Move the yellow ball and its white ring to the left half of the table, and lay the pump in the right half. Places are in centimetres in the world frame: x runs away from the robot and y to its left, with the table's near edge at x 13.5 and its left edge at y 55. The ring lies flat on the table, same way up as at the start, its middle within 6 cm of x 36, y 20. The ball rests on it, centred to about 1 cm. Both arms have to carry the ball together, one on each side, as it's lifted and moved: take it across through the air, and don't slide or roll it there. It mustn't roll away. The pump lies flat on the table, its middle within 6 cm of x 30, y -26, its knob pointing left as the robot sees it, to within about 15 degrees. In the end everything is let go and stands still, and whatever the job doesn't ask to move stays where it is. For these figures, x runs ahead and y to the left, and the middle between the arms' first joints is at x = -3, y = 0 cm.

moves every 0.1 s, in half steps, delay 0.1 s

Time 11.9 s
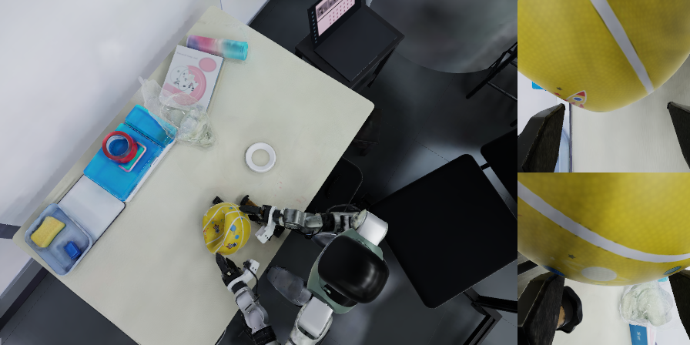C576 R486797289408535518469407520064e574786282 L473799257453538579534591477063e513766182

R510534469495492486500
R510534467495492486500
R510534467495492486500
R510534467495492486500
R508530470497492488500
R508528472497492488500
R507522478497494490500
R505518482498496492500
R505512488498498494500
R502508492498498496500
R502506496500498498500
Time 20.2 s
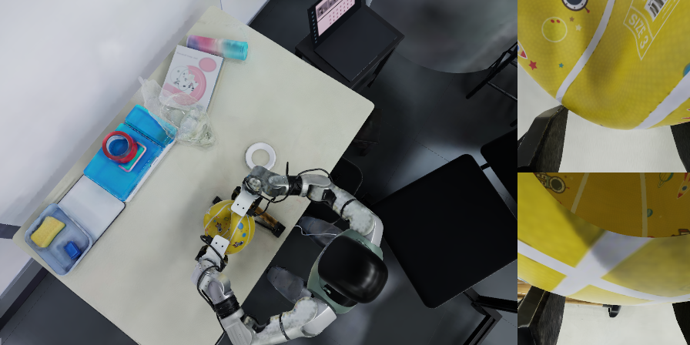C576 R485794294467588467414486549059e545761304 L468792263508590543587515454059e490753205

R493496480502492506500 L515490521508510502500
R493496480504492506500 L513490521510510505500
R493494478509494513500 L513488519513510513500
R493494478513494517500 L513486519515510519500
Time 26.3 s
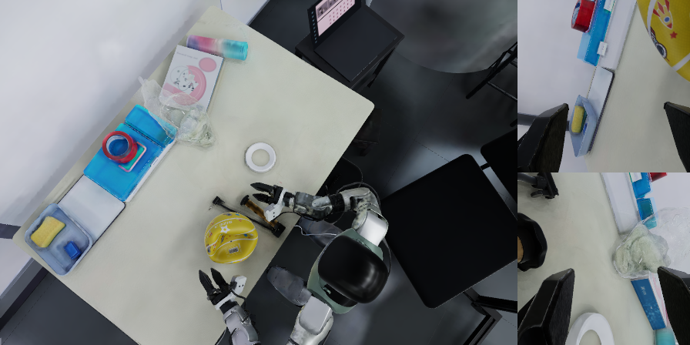C576 R494795310409524534492411544051e581779298 L463774248445515582542590512059e508745177

R521514553462530502500 L497428544530492466500
R521514553462530502500 L497432544528492464500
R523516553462530500500 L503444552524492465500
R525518554462528500500 L509458559522492463500
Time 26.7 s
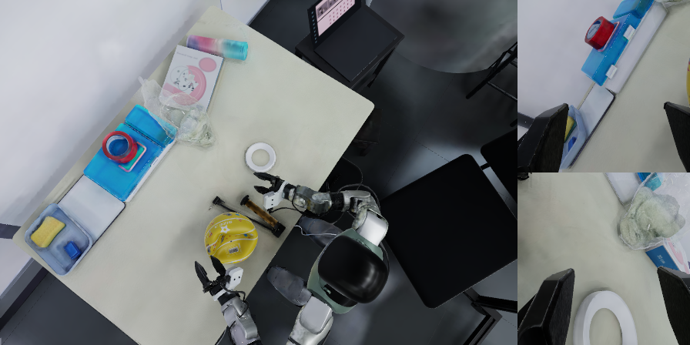C576 R496795319415531542503423564051e581780297 L463758257445508583557576531059e506743179

R520516537474520498500 L510490539512494471500
R518512533478518499500 L516516537506492470500
R516512531478518499500 L519520549507492474500
R516512533476520499500 L524512562511494475500
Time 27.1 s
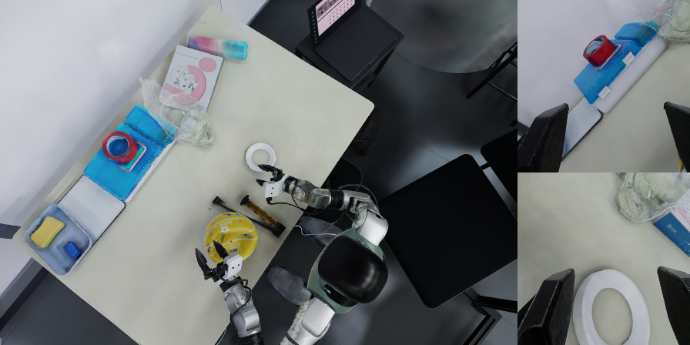C576 R498797326419538545511434574051e579781296 L465752267445505583567562541059e501749184

R516514535476520499500 L526524562508494472500
R516514535474520498500 L526524562505494474500
R518514535474520500500 L528520566507494474500
R520518537472520500500 L526520566507492476500
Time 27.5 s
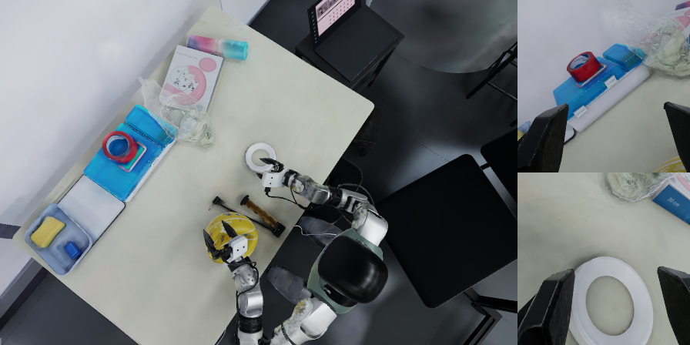C576 R499797332424544548520445581051e577781296 L471752280445505583575547547059e495759197

R520520539472520500500 L526518568509492477500
R518520535474520498500 L519516559507492480500
R522530539470522498500 L513516545505494484500
R525540546466526498500 L510512537503494486500
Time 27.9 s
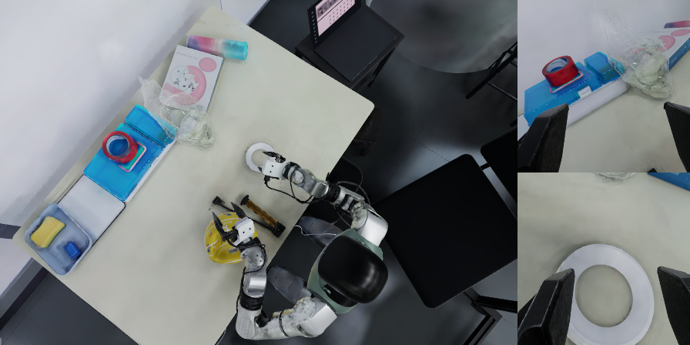C576 R501799338429551549530458586051e573780297 L475752291444505582579533552059e494765210

R527546552464526500500 L505510522500496492500
R527546548466524500500 L499508510
R524538537474520498500 L494508498
R518532527478516499500 L496504498
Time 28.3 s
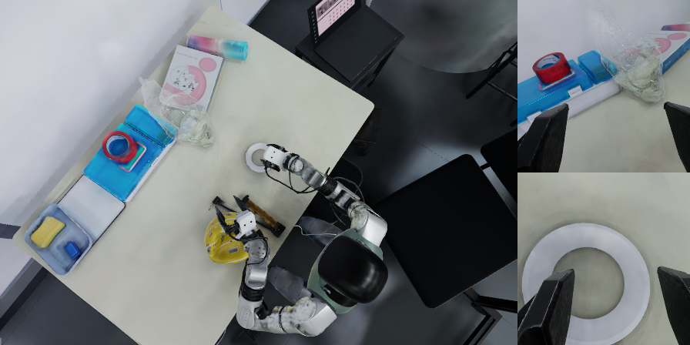C576 R505806347436560548542476587051e570779298 L476753294443506582579530553059e494766215

R515528521482512499500 L496502498
R513526519484510499500 L496504498
R511522517488508499500 L498502500
R511518515490508497500
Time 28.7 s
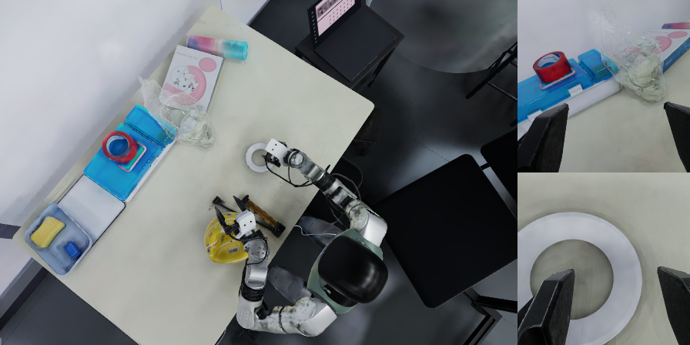C576 R506809351438564546548485586051e567778300 L476753294443507582579530553059e494766215

R511514511494506498500
R509512511494506498500
R511512513492506498500
R509514515492506500500
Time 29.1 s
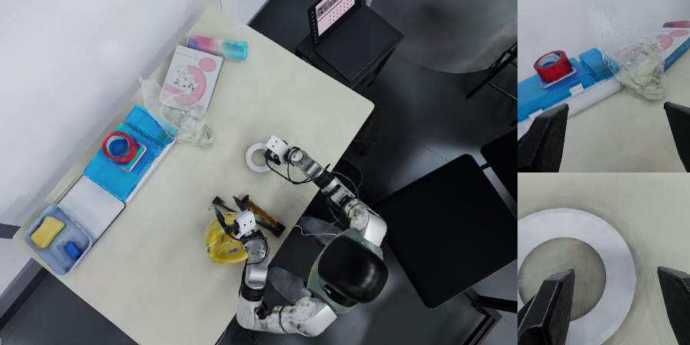C576 R507811353440566545552489585051e566777301 L476753294442507581579531553059e494766215

R510512509496504498500
R506508502
R504504500
R504502500
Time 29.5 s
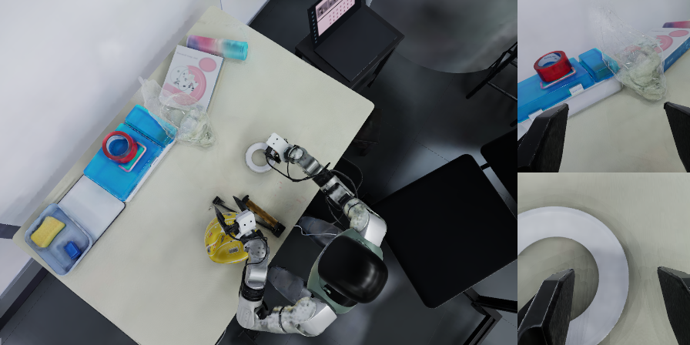C576 R507812354441567545553491584051e565776301 L476753294442507581579530553059e494766215

R504502500
R504502500
R504502500
R504504500
R504504500
R502504500
hold
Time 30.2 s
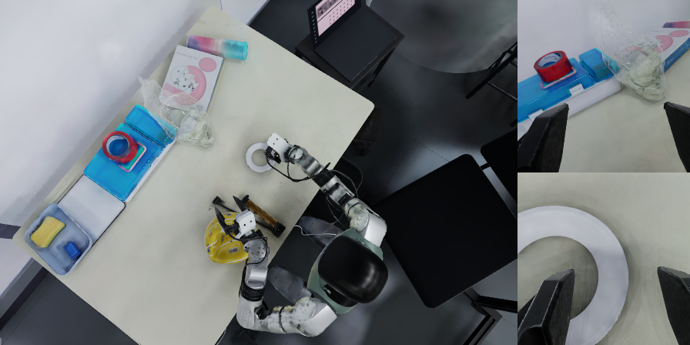C576 R507812354441567545553490584051e565776301 L476753294442507581579530553059e494766215

hold
hold
hold
R498506500
R494510502
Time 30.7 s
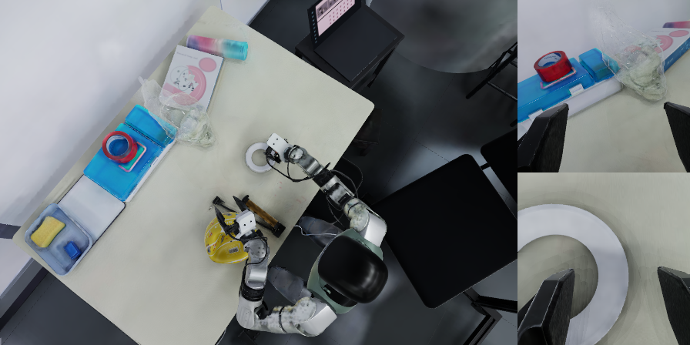C576 R507812354441568545553490584051e565776301 L476753294442507581579530553059e494766215

R494510500
R494510500
R494510500
R496512500
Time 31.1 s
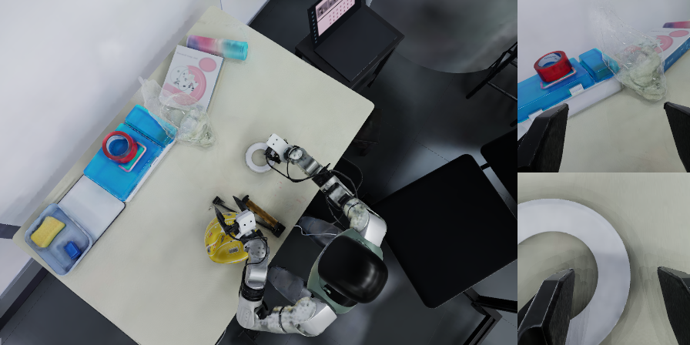C576 R508815354442568545553490584051e565776301 L476753294442507581579530553059e494766215

R494512498
R494510500
R494510498
R494510500
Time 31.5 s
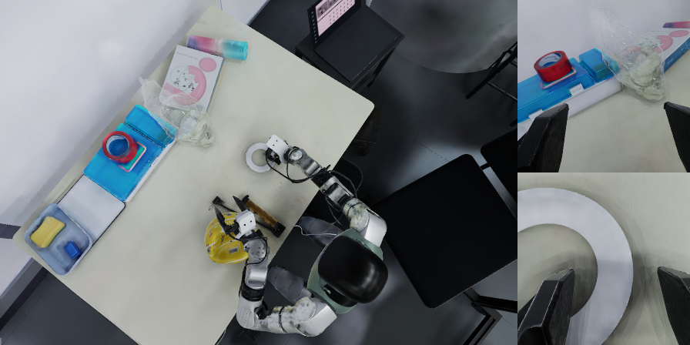C576 R508817354442568545553490584051e564776301 L476753294442507581579530553059e494766215

R494512498
R496516498
R498520496
R502526494
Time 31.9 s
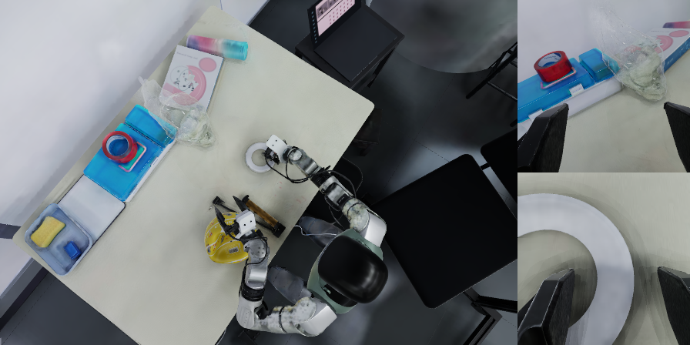C576 R506817355440565546553490584051e564776301 L476753294442507581579530553059e494766215

R500500500500500500500
R500500500
hold
hold
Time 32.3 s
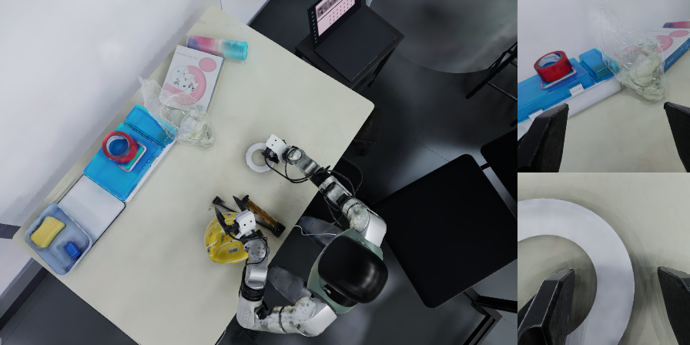C576 R506817355439565546553490584051e563776301 L476753294442507581579530553059e494766215

R500506500500500500479
R502508500500500500479
R502508500500500500460
R502506498500502498468
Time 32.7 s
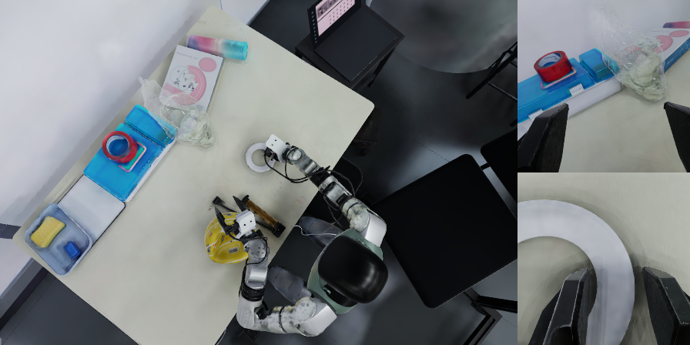C576 R505817355439564546552490585024e563776302 L476753294442507581579530553059e494766215

R502506498498502498477
R504506498498502498477
R504506498498500498477
R502504498
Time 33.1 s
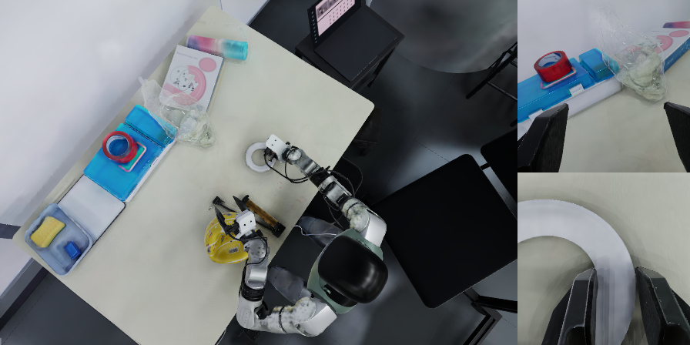C576 R505817356439564546553490584024e563776301 L476753294442507581579530553059e494766215

R502504498
R502492498
R502482498
R502466498
R498452502
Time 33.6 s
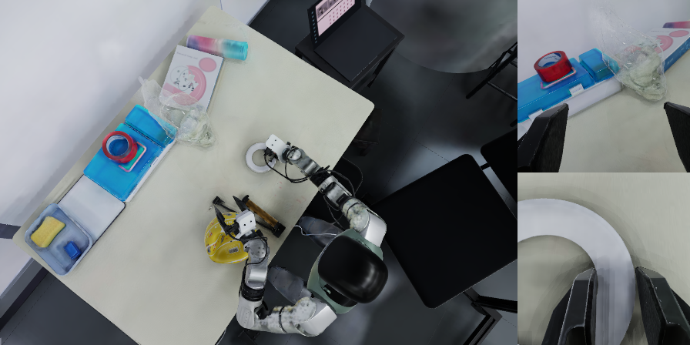C576 R507816355441567545553490584024e563776302 L476753294442507581579530553059e494766215

R494444504504500504490
R492446504504500506490
R492462504502500506490
R494476504502498506490
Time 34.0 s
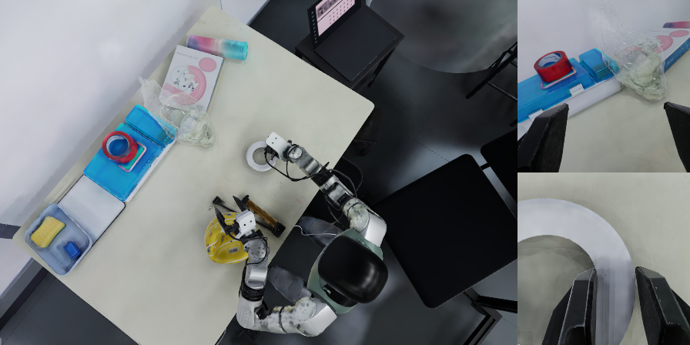C576 R507810355441567546553489584024e564776302 L476753294442507581579530553059e494766215

R494484504
R490482503504498506490
R490484503504498506490
R490484503504498506490
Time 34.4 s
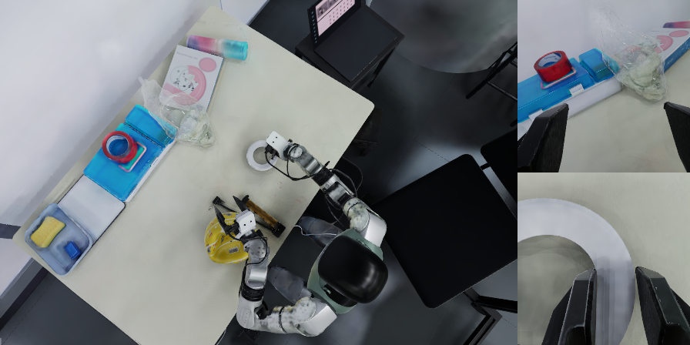C576 R507810355442567546553489584024e565776302 L476753294442507581579530553059e494766215

R492488502
R494490502
R496494502
hold
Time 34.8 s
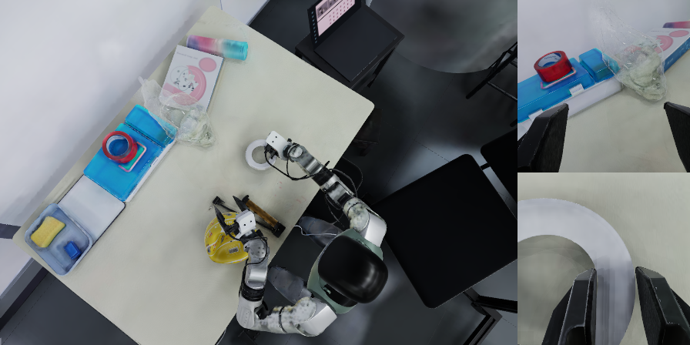C576 R506808355440565546553489584024e565776302 L476753294442507581579530553059e494766215

hold
hold
hold
R494486492502498502490
R489472483506494506490
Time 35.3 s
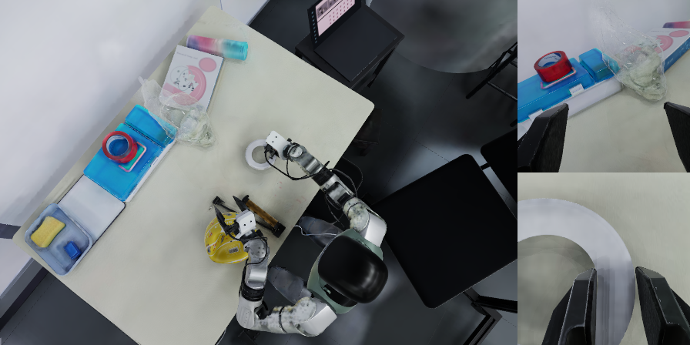C576 R506808355439565546553489584024e565776302 L476753294442507581579530553059e494766215

R482452467511490511490
R477446455513486513490
R473440452515484513490
R473438452517484513490
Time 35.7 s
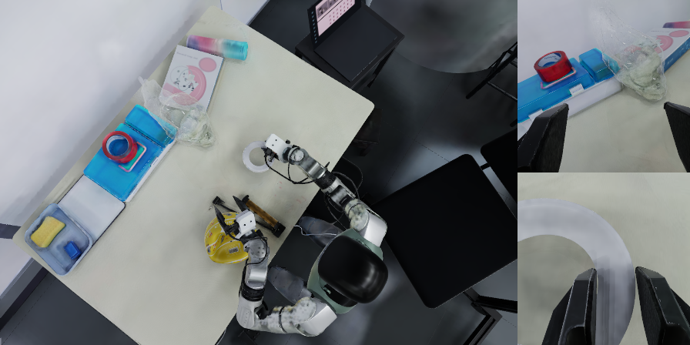C576 R502798350431556547548486587024e567778300 L476753294442507581579530553059e494766215

R473438450517484513490
R473436446517484515490
R482456463511490511490
R482460461512490509490
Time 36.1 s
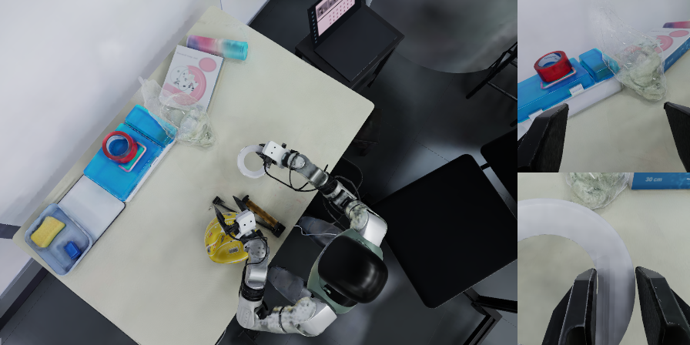C576 R498786342422544545541481589024e568779298 L476753294442507581579530553059e494766215

R478456457513488511490
R473444448517484513490
R482464463512490509490
R480466461512490509490 L500500502
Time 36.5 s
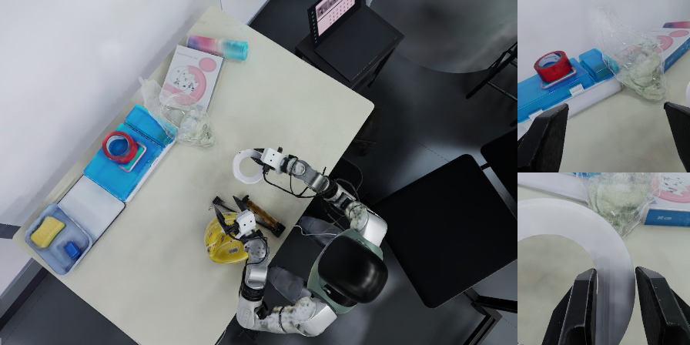C576 R494777335416535542536477591024e567780297 L476753294442507581579530553059e494767215

R475462452515488513490 L502502506
R469454444519484515490 L504504508
R467450442521482517490 L507506514
R467456442519484515490 L509506519
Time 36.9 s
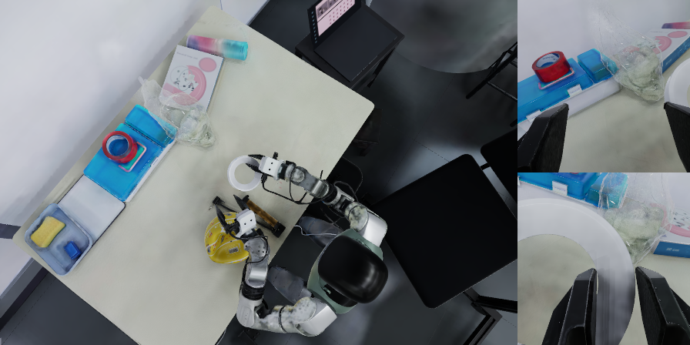C576 R489770327410524537530471591024e566780296 L476753295443507582579530553059e494767216

R469460446517486515490 L507506518
R475468454515488513490 L503516520
R480476463513490511490 L499522524
R487484477508494506490 L493524524
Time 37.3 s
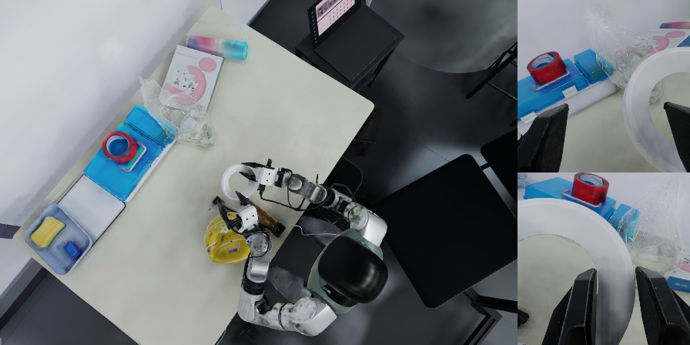C576 R485764319406513531525465590024e565780295 L477756299442508581579530553059e495768219

R493492488 L489524517
R498500496 L487520511
L491518510
L492516508
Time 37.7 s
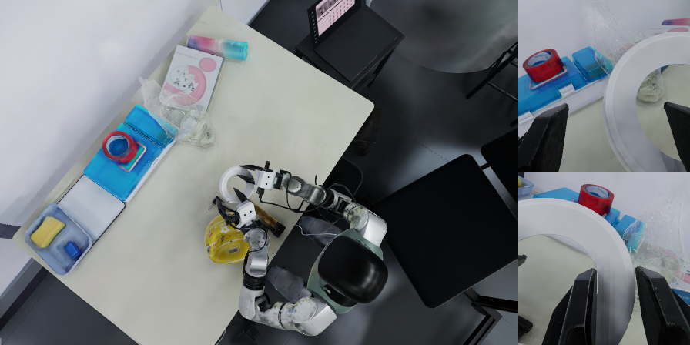C576 R484763318405511530524464590023e564780295 L475759302442507581579531554059e495768220

L496512506
L496512504500502500492
L498512506500502500492
L496514506500500500495
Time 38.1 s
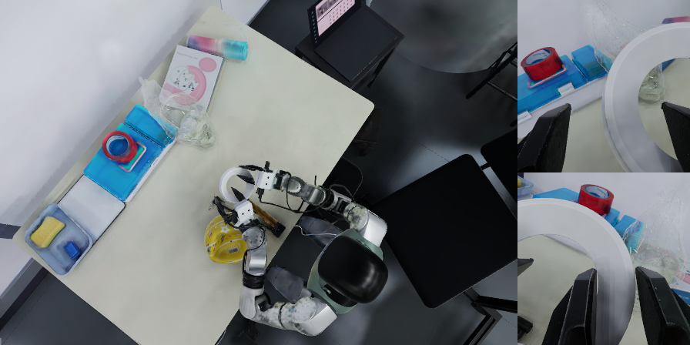C576 R484763318405511531525464590023e564780295 L474761303442507581579531553052e496769220

L496510504
L500506502502500500480
L502504502502502500480
L502504500500502500488
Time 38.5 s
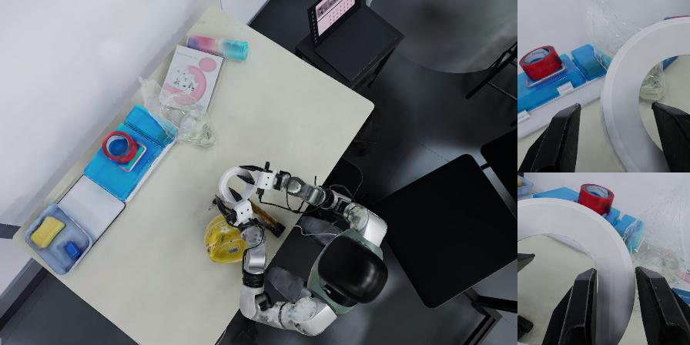C576 R484763317405512530525464590023e564780295 L473762303442506581579530554034e496769221

L500504500
L500506498
L500504498
L500504498
L500504498498500500478
